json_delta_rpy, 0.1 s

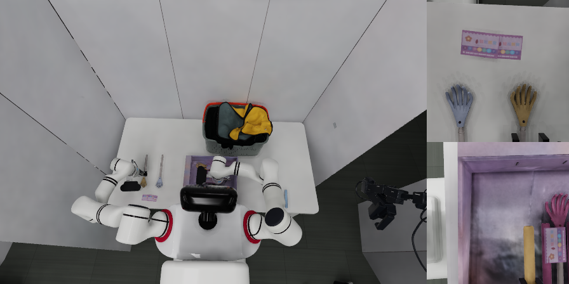R 259 -36 54, 0 0 -100, 100 -2 0, 11. L 315 397 52, 21 1 -98, -3 100 1, 28. Camera -104 -16 1292, 46 1 -89, 2 -100 0

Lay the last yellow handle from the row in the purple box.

{"right": {"position": {"x": -0.6, "y": 0.2, "z": -7.6}, "grip": 0.00}}
